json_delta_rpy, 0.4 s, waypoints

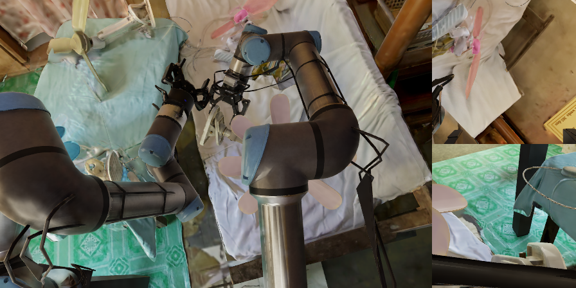R 615 -13 76, -66 31 -68, 38 92 4, 77. L 661 59 286, 96 -16 -21, 26 73 63, 87. Camera 133 -114 1030, 37 10 -92, 12 -99 -6

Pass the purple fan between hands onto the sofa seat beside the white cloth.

{"right": {"position": {"x": -25.0, "y": -3.8, "z": -89.0}, "rotation": {"roll": 0.3, "pitch": -0.9, "yaw": 2.3}, "grip": 0.41}, "left": {"position": {"x": -4.9, "y": -2.3, "z": -1.9}, "rotation": {"roll": 1.1, "pitch": -2.6, "yaw": -1.4}}}
